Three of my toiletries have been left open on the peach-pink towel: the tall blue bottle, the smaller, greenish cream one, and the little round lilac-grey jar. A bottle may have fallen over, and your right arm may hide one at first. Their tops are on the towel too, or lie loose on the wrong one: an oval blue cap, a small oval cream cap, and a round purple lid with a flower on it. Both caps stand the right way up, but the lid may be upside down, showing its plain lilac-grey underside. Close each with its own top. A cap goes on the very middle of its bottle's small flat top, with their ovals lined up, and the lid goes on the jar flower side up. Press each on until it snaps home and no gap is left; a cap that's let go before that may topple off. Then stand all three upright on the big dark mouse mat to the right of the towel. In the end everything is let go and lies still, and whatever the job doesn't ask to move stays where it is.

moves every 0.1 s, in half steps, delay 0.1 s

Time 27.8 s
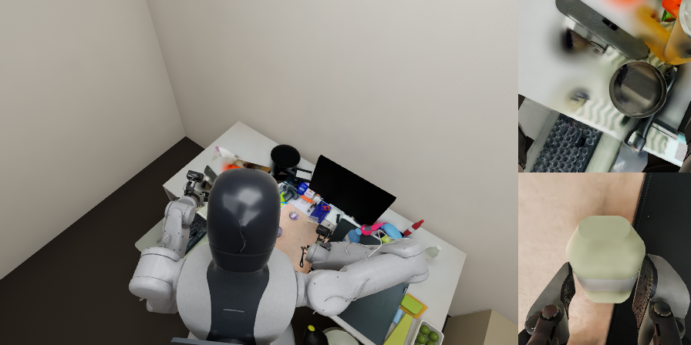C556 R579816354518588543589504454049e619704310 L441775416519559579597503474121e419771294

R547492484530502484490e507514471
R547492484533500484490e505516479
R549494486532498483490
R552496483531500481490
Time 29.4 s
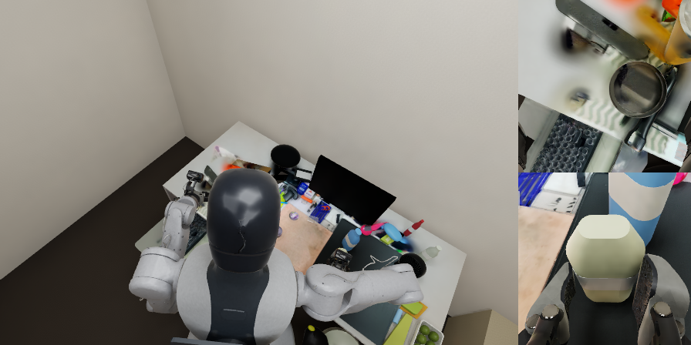C556 R606813351539532586591503458049e620723297 L441775416519559579597503474121e419771294

R500512500
R499510498e498510487
R500510500e499510484
R503506498
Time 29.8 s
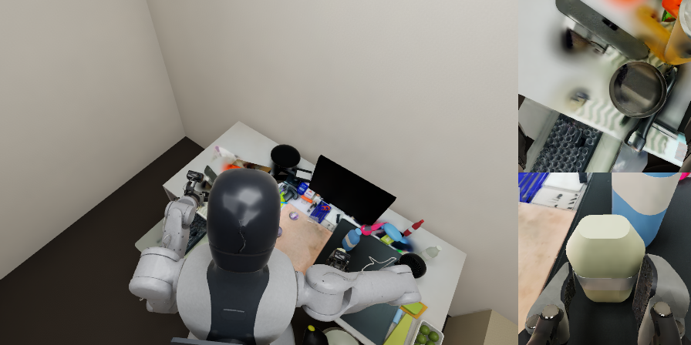C556 R605815351538532587591504459049e619725297 L441775416519559579597503474121e419771294

R504504495
R502502499
hold
hold
R502500499499500498522
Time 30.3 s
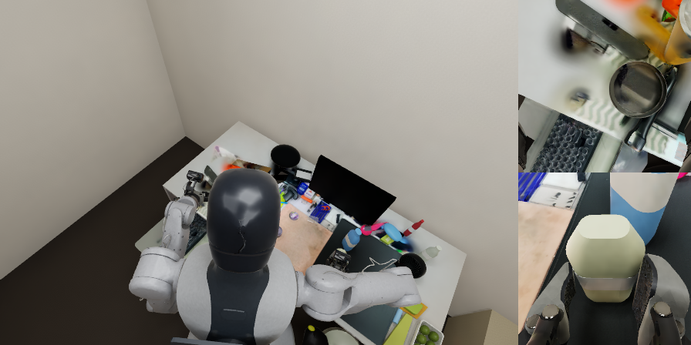C556 R605815351538532587591504458049e619726296 L441775416519559579597503474121e419771294

R502500499499500498522
R499502498500500500519
R499502498
hold
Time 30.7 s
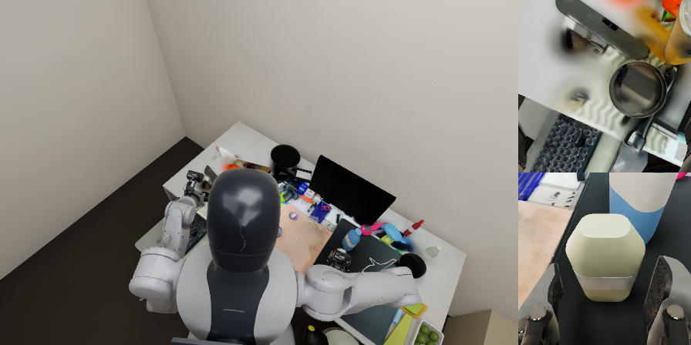C556 R606815351539532587591503458069e619726295 L441775416519559579597503474121e419771294

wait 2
R496494491
R492488481
R476480466496498501500
R466476455493498500500
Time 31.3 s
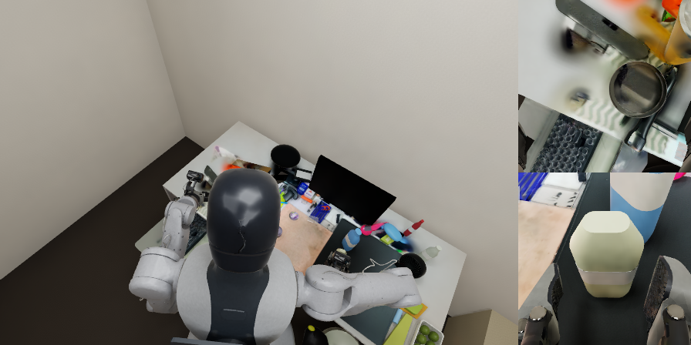C556 R604814349538532587591503459069e619725294 L441775416519559579597503474121e419771294

R448482468484494501500
R436494481475490503500
R428498502473488504468
R428500516473488504468
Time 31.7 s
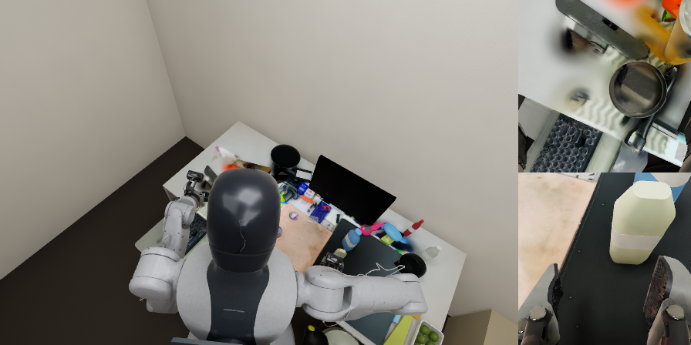C556 R593812343533544583593498464064e620722289 L441775416519559579597503474121e419771294

R447498515481490504479
R447498518483490504495e500500497
R437502517477488502500e498506504
R446500513481492504500
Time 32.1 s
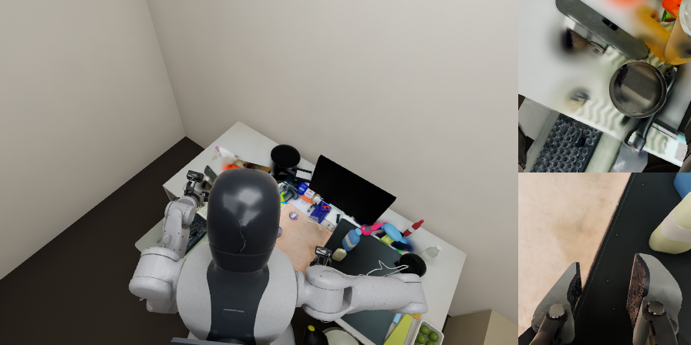C556 R583813346527556578596494471038e621721290 L441775416519559579597503474121e419771294

R443500516482490505500
R433502520475486503500
R440494525481488501500e478482633
R435490533480482499500e463470650
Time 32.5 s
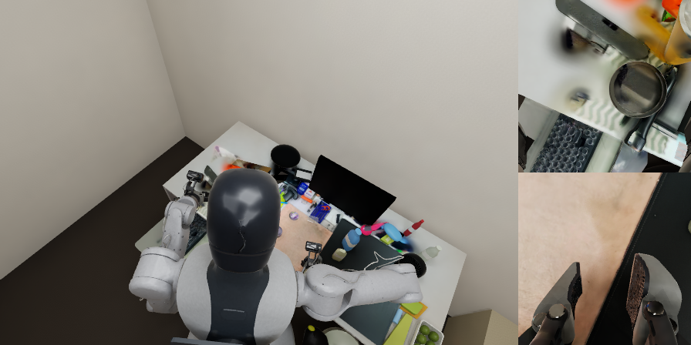C556 R571816346521571567597493477038e619722301 L441775416519559579597503474121e419771294

R426490537478480500500
R440492530484484501500
R438496524482484503500
R432502518475486503500
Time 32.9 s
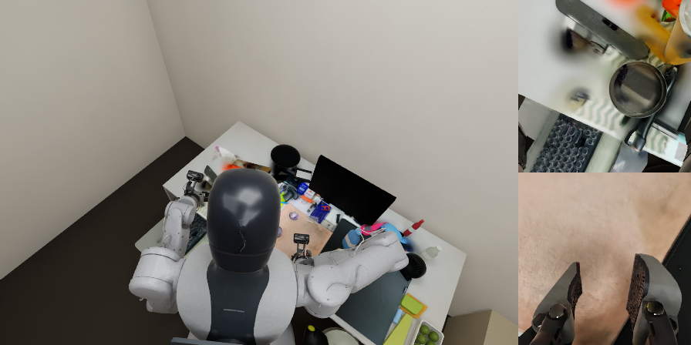C556 R559816350514581556599491488038e612717324 L441775416519559579597503474121e419771294

R440496522483486504500
R441496527485486503500
R436502520477486502500e430454578
R444498525484488501500e428450572
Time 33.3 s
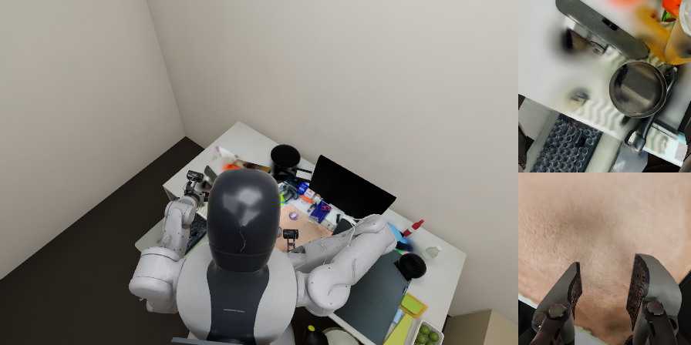C556 R549817351509589544600492496038e604713335 L441775416519559579597503474121e419771294

R445496529486486500500
R439504518476486500500
R446498523482488503500
R443498527484488501500e422448542
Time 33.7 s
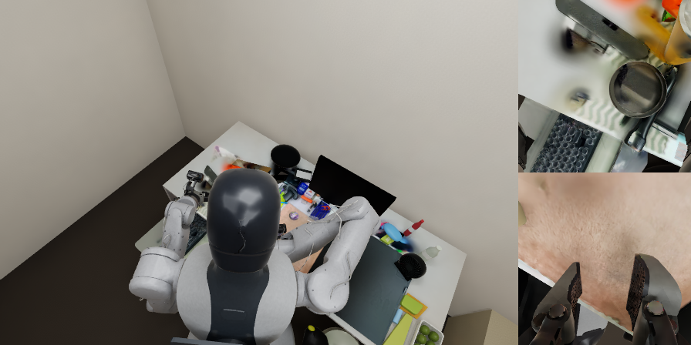C556 R536818354504596527600494507038e589703348 L441775416519559579597503474121e419771294

R442502521480488502500e409446541
R448498527486486500500
R462500522487488499500
R464500515488492501500
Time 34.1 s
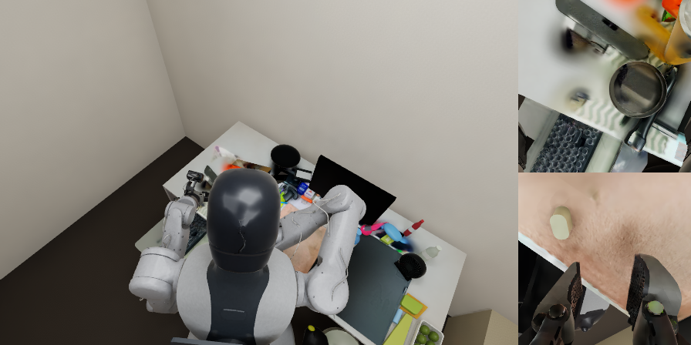C556 R525818356501599513599497515038e575696355 L441775416519559579597503474121e419771294

R468500517491494501500e448474512
R475500513491494501500e448474509
R485500513493494497500
R490500510
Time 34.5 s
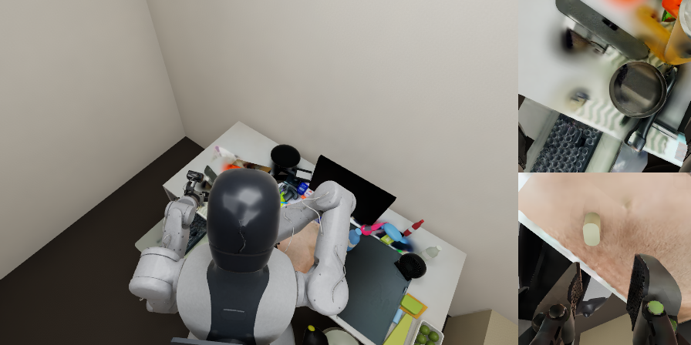C556 R519819358499600505598500519038e567692357 L441775416519559579597503474121e419771294

R489500508497496500500
R486500505494496502500
R485500506496496501500
R486500508496498501500e475492503
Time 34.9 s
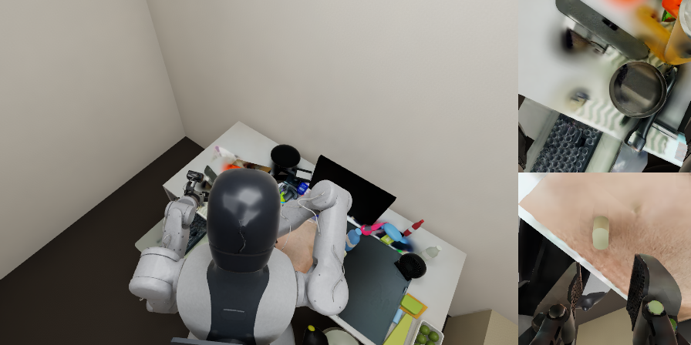C556 R517819359499600502598500521038e564692357 L441775416519559579597503474121e419771294

R489500505e480494502
R500500507
R504500502
R504500502
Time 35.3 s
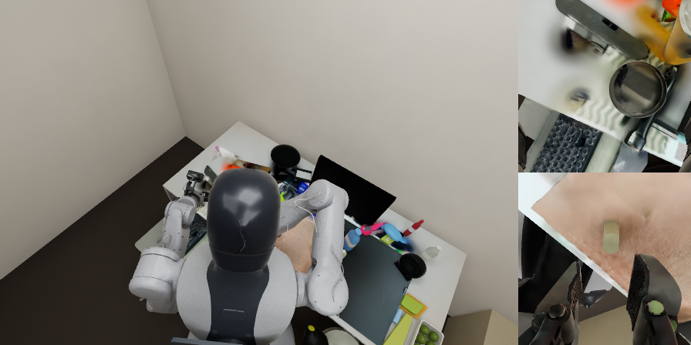C556 R514819359499600500598501522038e561691358 L441775416519559579597503474121e419771294

R504500502
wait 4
R502508499
R502514499
R502528499
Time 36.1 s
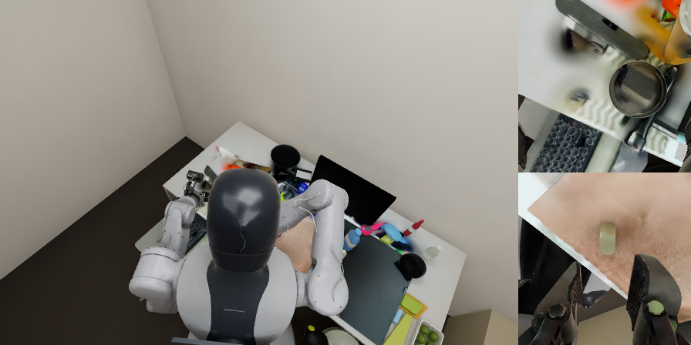C556 R515819360499600500598501522038e561691358 L441775416519559579597503474121e419771294

R500534497
R501532494
R498518494
R499516496
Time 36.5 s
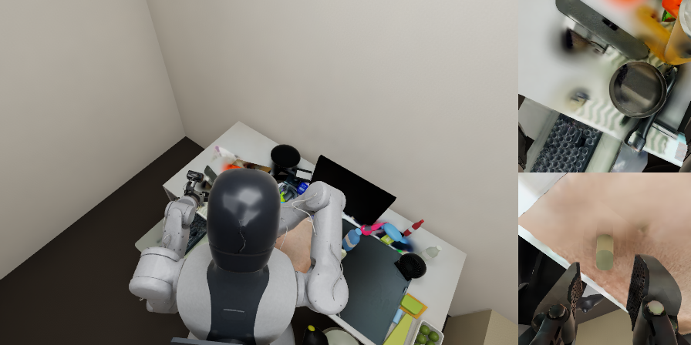C556 R515825360499600500598501522038e560696358 L441775416519559579597503474121e419771294

R499518498
R500518497
R498518497
R498516497
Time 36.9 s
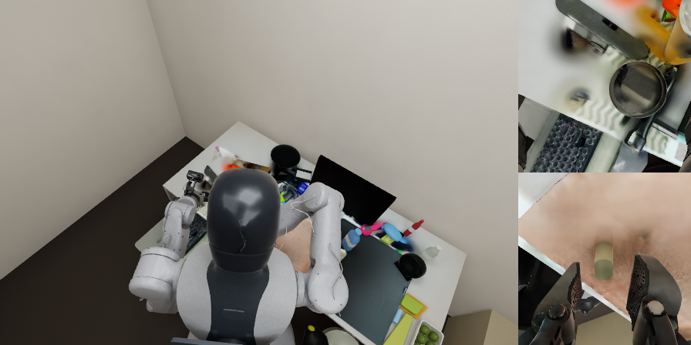C556 R516827360499600500598501522038e559698359 L441775416519559579597503474121e419771294

R498514497
R498512497
R498508497500498500463
R499506496500498500463
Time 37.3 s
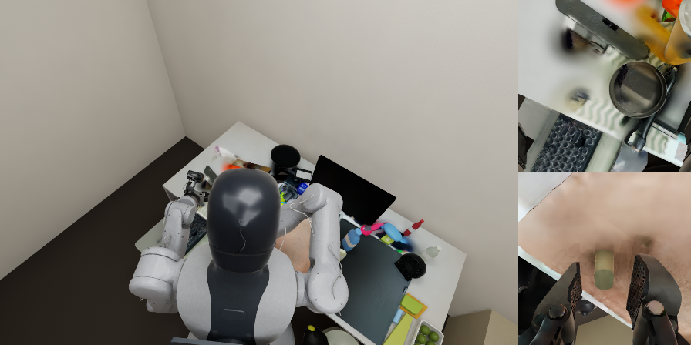C556 R515830360499600500598501522031e559700359 L441775416519559579597503474121e419771294

R498504497500500500476
R500502497500500500487
R500502497498500501487
R500502497498500501487
hold
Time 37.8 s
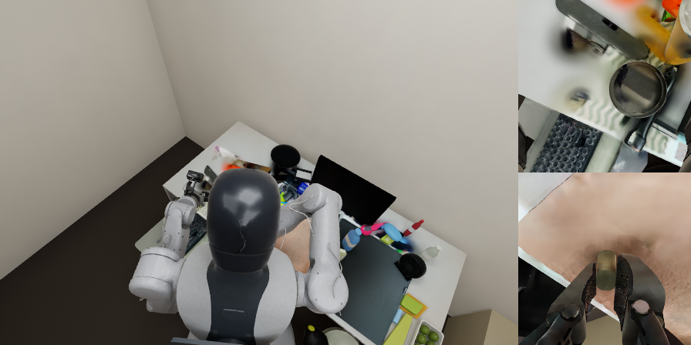C556 R515830360499600500597501523014e558700359 L441775416519559579597503474121e419771294

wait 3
R502490499
R503476498
R526458499500492500490
R547444501503484500490
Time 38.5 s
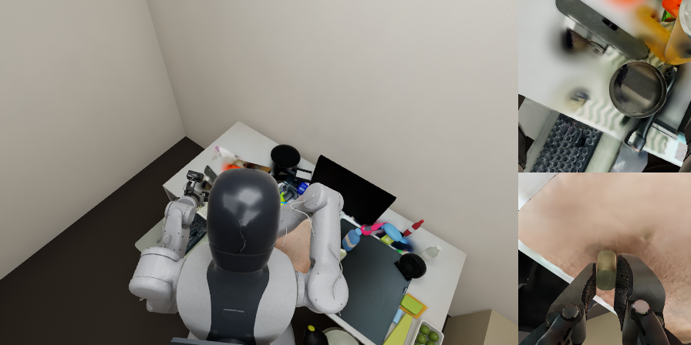C556 R517828359499600499597501524014e560697359 L441775416519559579597503474121e419771294

R566452500502482499490
R570462500502482499490
R573468500502482499490e550456477
R549476500502488499490e541472481
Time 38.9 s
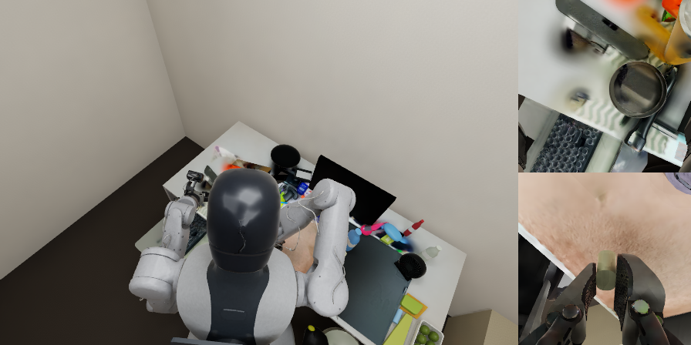C556 R529820358499600499593501537014e566687356 L441775416519559579597503474121e419771294

R548478498501490502490
R557474497501484502490
R574470497502482499490
R552476501502488499490
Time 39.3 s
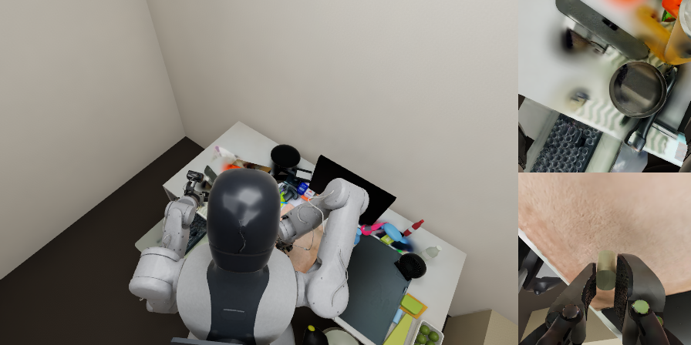C556 R540816357499600499588502547014e573681352 L441775416519559579597503474121e419771294

R552478501500488500490
R559474498500482500490
R574470497502482499490e540462463
R552476501502488499490e534474472
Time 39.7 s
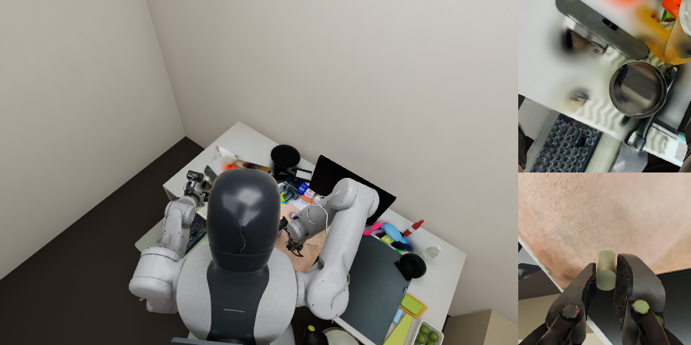C556 R549812356498600499583502556014e576674348 L441775416519559579597503474121e419771294

R549478500503490500490
R558474499501484502490
R571470497500484500490
R550478502502488499490
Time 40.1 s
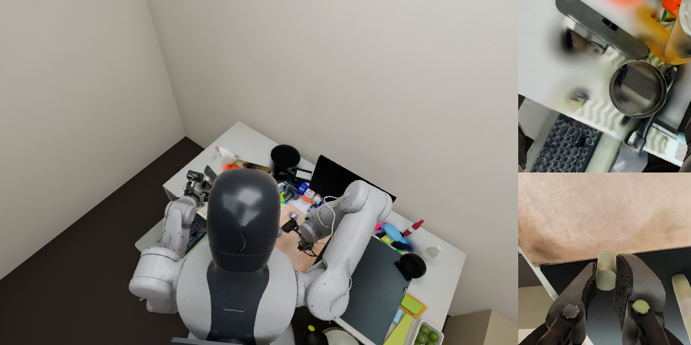C556 R562807354498600498575503566014e582668341 L441775416519559579597503474121e419771294

R550478502502488499490
R558474499503484500490
R572470498503482500490e528472456
R549478500502488499490e523482467
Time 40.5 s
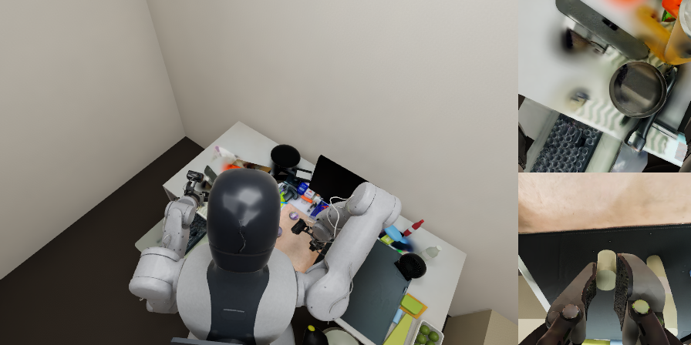C556 R574803353498600498567502575014e585663336 L441775416519559579597503474121e419771294

R550478502502490499490
R557474502503484500490
R573470503503484500490
R551478503503488500490
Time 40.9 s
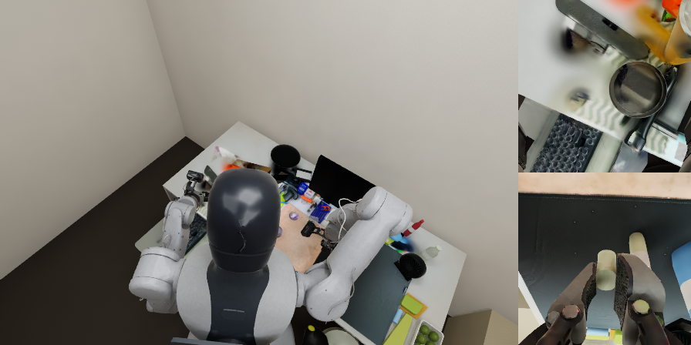C556 R585799352498600497558503582014e588660330 L441775416519559579597503474121e419771294

R548480506504490499490
R544480501503488500490
R547480504502490499490
R538482505502492499490
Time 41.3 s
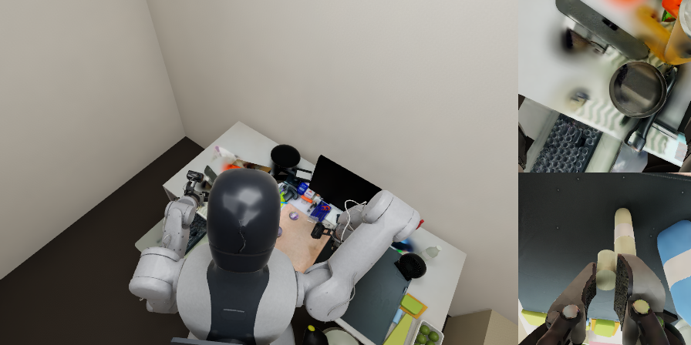C556 R594796351498600498550503586014e590657326 L441775416519559579597503474121e419771294

R531486505503492500490
R521490505
R515490504502496499490
R513490505
